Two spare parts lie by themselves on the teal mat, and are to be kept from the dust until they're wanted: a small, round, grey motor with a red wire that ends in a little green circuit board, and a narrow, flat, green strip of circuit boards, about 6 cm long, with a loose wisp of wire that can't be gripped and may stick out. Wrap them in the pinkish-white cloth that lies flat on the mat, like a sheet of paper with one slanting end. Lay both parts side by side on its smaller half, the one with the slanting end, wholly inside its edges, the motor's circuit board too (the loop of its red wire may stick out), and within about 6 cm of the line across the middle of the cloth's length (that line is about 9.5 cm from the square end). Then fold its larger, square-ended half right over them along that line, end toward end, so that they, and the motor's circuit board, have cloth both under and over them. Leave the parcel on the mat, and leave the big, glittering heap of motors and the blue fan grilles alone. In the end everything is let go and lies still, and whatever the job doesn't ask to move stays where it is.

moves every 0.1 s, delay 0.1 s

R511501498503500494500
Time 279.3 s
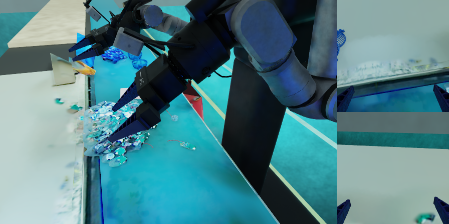C532 R419563438414529458456501590104e540556488 L474562339421559485485505599104e578557361

R522502496505500489500
R542499491509500480500e483497502
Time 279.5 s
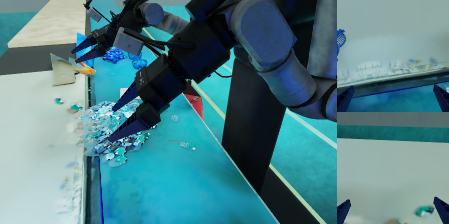C532 R423564438416536459456501590104e539556487 L474562339421559485485505599104e578557361

R558501488514499471500e464493501
R566497487517498468500
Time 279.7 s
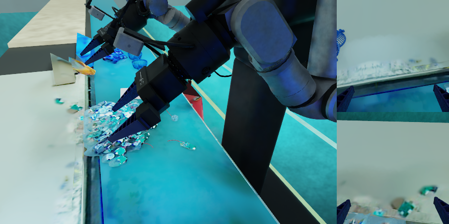C532 R432566437424552462457502590104e535556486 L474562339421559485485505599104e578557361

R570498487518499466500
R572500485517501465500e379412556
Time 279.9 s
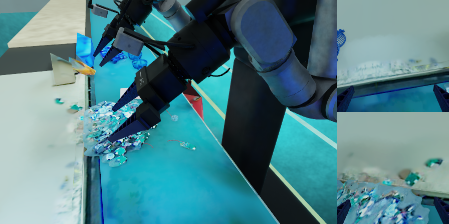C532 R444566433437570467456503590104e525552487 L474562339421559485485505599104e578557361

R572506496522501464500e380385547
R574516503524507463500e407396513
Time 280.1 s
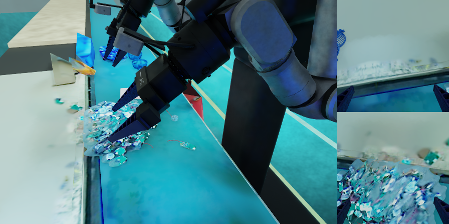C532 R453565428448579467454507589104e512546492 L474562339421559485485505599104e578557361

R571520508525512464500e436420484
R560521499519515471500e467458467
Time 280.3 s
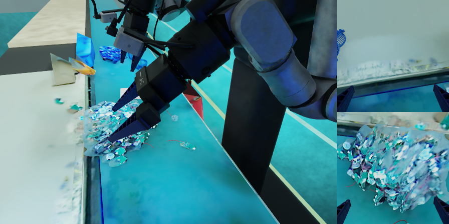C532 R471569425475595481459507591104e493526494 L474562339421559485485505599104e578557361

R543520485511514481500
R541527475505516484500
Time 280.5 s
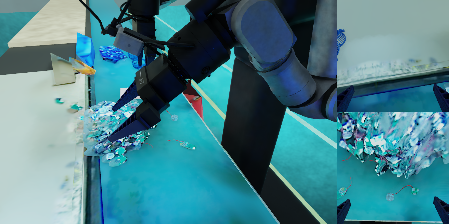C532 R482573424491599494470503595104e487519487 L474562339421559485485505599104e578557361

R538530472503519487500
R535535469501523490500e506510479
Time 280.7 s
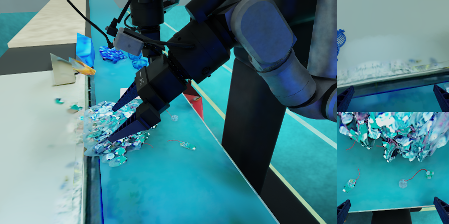C532 R488577420499600497479502598104e488522481 L474562339421559485485505599104e578557361

R532537467500525493500e506508482
R528538468501525495500
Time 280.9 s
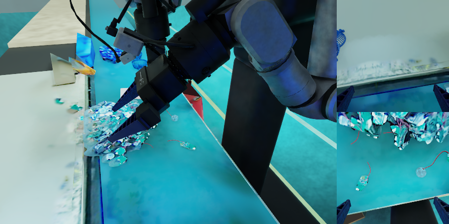C532 R497585411507600497501503600104e490525476 L474562339421559485485505599104e578557361

R530539466500526494500
R530540466500526494500
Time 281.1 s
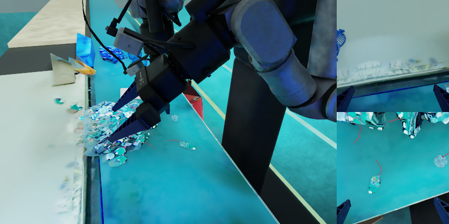C532 R502591406509599496515503599104e492528473 L474562339421559485485505599104e578557361

R529540467501526495500e517516480
R523530476501519496500e511508485
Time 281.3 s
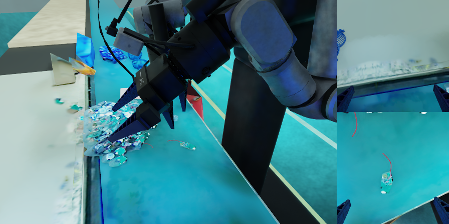C532 R509601397513599492539502592104e497533468 L474562339421559485485505599104e578557361

R514521485501512498500
R506510492500506499500
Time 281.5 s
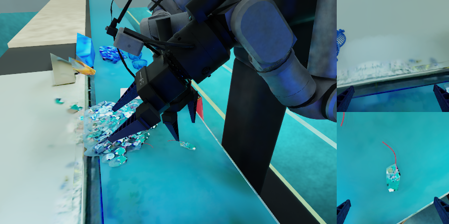C532 R513606392514599491550500586104e499535465 L474562339421559485485505599104e578557361

R504504498
hold
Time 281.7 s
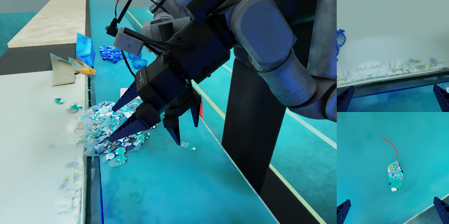C532 R514608391515598491553500585104e500536464 L474562339421559485485505599104e578557361

hold
hold
R500504501500500500481
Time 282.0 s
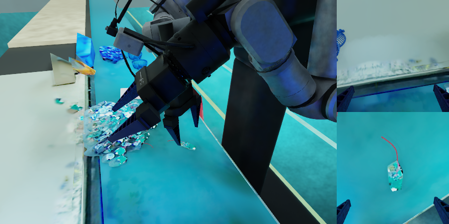C532 R514608391515598491553500585104e500536464 L474562339421559485485505599104e578557361

R501508502500500500481
R501516504500501500460
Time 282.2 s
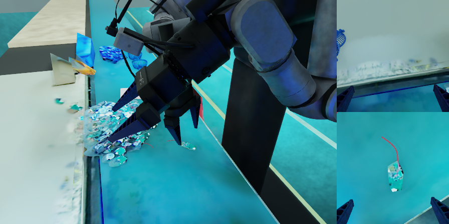C532 R515609391515598490553500585092e501536464 L474562339421559485485505599104e578557361

R501521505500501500460
R501521505501501500463
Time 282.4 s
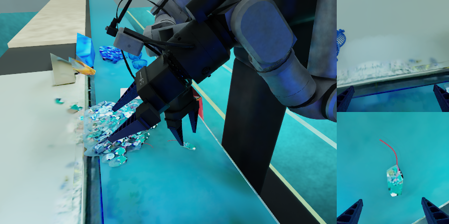C532 R515611391515598490553501585074e501537465 L474562339421559485485505599104e578557361

R501518503501501500482e499499500
R501511501500500500493e497497499
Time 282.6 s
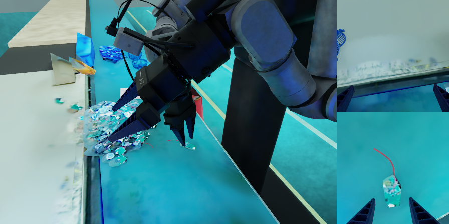C532 R515616392515598490554500584041e502538465 L474562339421559485485505599104e578557361

R499506502
R498503501501500500473
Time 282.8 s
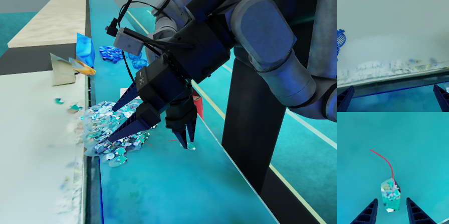C532 R515618392515598490554500584037e502538465 L474562339421559485485505599104e578557361

R499502501501500500473
R500501500500500500484
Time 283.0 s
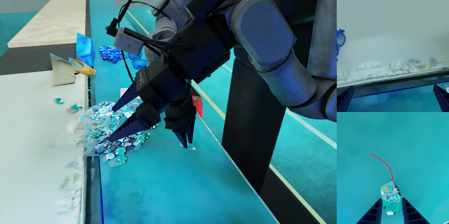C532 R515619392515598491554500584024e502538465 L474562339421559485485505599104e578557361

R500500501500500500490
R499491504500500500490
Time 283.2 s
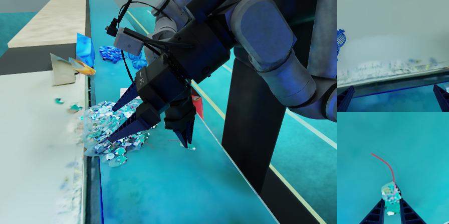C532 R515619392514598491554500584021e502537465 L474562339421559485485505599104e578557361

R498482507500500500490
R493468514500502500490e484487518
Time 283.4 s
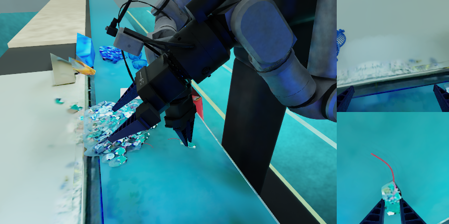C532 R515617394515599491554500584021e501537466 L474562339421559485485505599104e578557361

R489458521499504500490e481485526
R481464537499508501490
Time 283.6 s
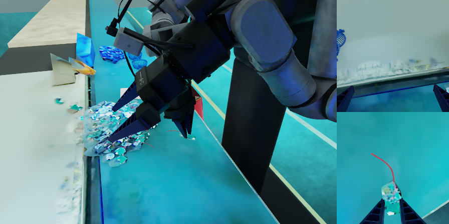C532 R515612396515598491556499583021e499535468 L474562339421559485485505599104e578557361

R479472549499513500490
R475482560500517500490
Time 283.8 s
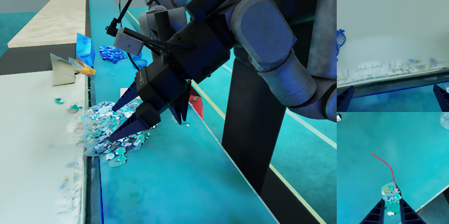C532 R509603406514598490562500578021e495532480 L474562339421559485485505599104e578557361

R474486562499518500490
R474491565499518500490
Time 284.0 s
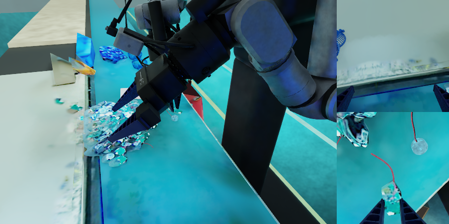C532 R503600418512599488572499570021e495529494 L474562339421559485485505599104e578557361

R474493566500518501490e525485565
R474497566500518500490e530483560
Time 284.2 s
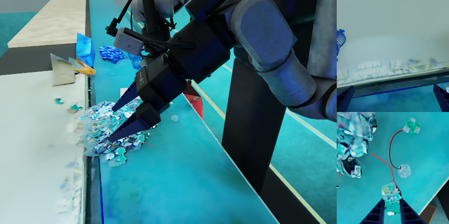C532 R498599432510599486580500560021e498526508 L474562339421559485485505599104e578557361

R473500566500517500490
R471503567500518500490
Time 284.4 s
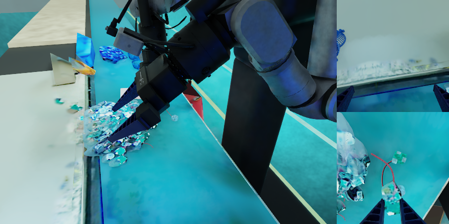C532 R492598445509598485587500549021e504522520 L474562339421559485485505599104e578557361

R472505567500518500490
R471506569501518501490
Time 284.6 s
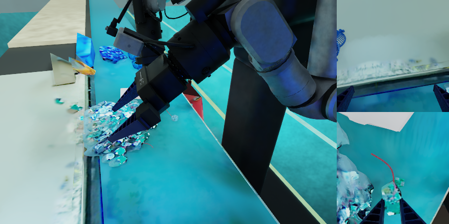C532 R487599458507598483592500538021e510516530 L474562339421559485485505599104e578557361

R471505569501518501490
R478504553501513500490e518486515
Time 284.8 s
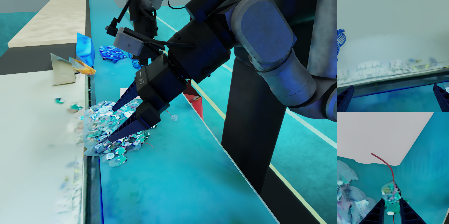C532 R482600469505598483596500530021e514511535 L474562339421559485485505599104e578557361

R484503538501510500490e513495508
R493501516499505500490
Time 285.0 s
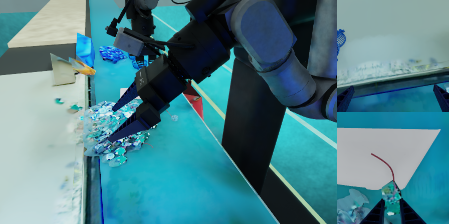C532 R477601482503599483598500518021e518507539 L474562339421559485485505599104e578557361

R497500507
hold
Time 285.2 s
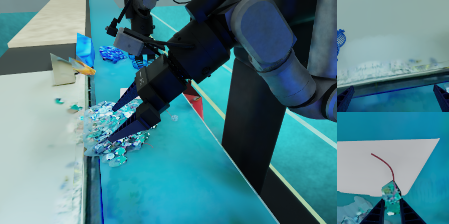C532 R476601485503598483599500516021e519506539 L474562339421559485485505599104e578557361

R498499501
R498499500
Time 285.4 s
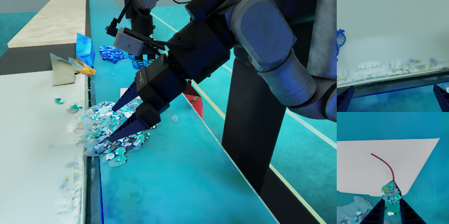C532 R475601485503598483599500516021e519506539 L474562339421559485485505599104e578557361

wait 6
R501507502
R501514503500499500490
